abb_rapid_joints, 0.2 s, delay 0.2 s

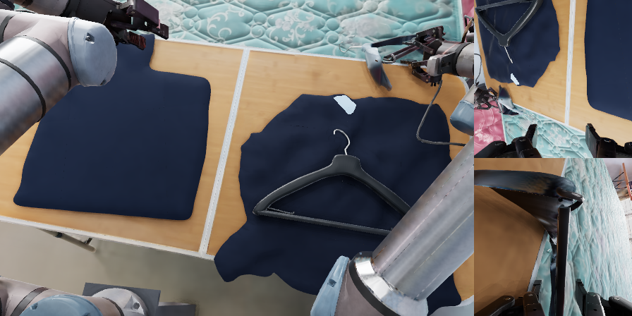R joints 57 -42 102 -175 -42 47, 747 -369 33, 64 47 -61, 62 15 77, 44. L joints 84 -93 117 -137 -119 -12, 517 226 300, 30 -53 -80, 7 84 -53, 61. Camera 77 -2 782, 39 8 -92, 10 -99 -5
T_ROB_R: MoveAbsJ [56.8,-42.2,102.4,-174.6,-41.7,46.7], vmax, fine, tool0;
T_ROB_R: g_MoveTo 43.9;
T_ROB_L: MoveAbsJ [83.8,-93.3,117.0,-137.0,-119.4,-12.2], vmax, fine, tool0;
T_ROB_L: g_MoveTo 61.1;

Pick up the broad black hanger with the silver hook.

T_ROB_R: MoveAbsJ [57.9,-40.2,100.7,-176.2,-42.1,48.2], vmax, fine, tool0;
T_ROB_R: g_MoveTo 4.0;
T_ROB_L: g_MoveTo 61.0;
